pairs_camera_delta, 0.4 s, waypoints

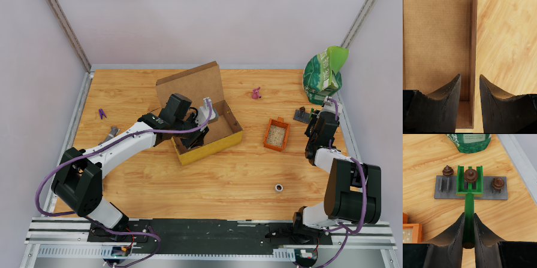R 437 -38 1018, 35 -53 77, 93 32 -20, 13. L -4 22 938, 67 13 74, 41 76 -50, 23. Camera 956, -1 -50 -87

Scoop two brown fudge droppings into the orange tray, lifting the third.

R: position x=-2 y=+7 z=-3 rotation rx=+0.5 ry=+0.5 rz=-0.2 grip=-13 | L: position x=+0 y=+0 z=+0 rotation rx=+0.1 ry=+0.3 rz=+0.2 grip=+1
